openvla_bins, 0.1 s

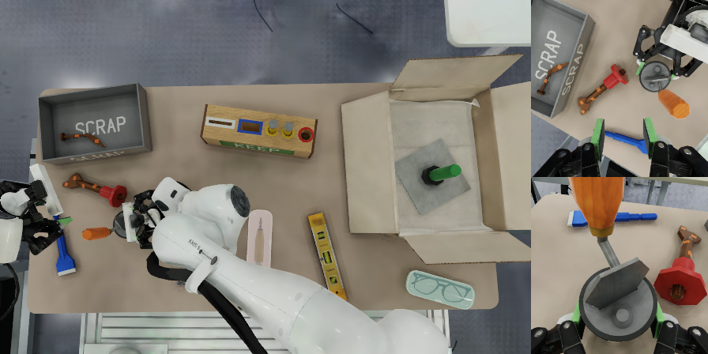R -341 119 869, -86 20 46, -17 -98 11, 67. L -411 67 681, 15 -5 99, 56 83 -4, 47. Camera 904, -1 -11 -99

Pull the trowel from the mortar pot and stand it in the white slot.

128 128 128 128 128 128 79 132 136 126 130 135 123 138
